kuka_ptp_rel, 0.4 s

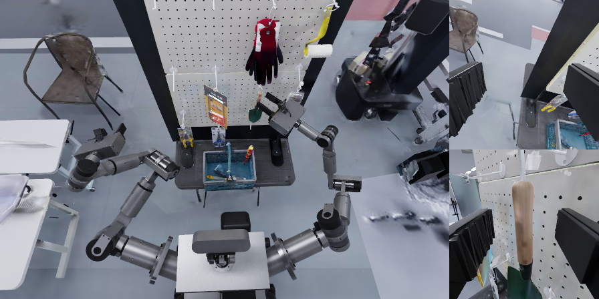R joints 144 -54 -77 -97 72 56 -7, 549 -202 605, 67 74 9, 74 -67 0, 56. L joints -33 100 -111 -114 73 145 34, 409 403 627, 90 -1 -43, 10 -97 24, 72. Camera -119 -9 1399, 48 -2 -88, -4 -100 0

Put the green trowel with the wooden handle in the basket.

R: PTP_REL {A1 3.41, A2 -1.46, A3 -2.33, A4 2.87, A5 -2.24, A6 0.04, A7 -0.15}
R: GRIP(47.8)
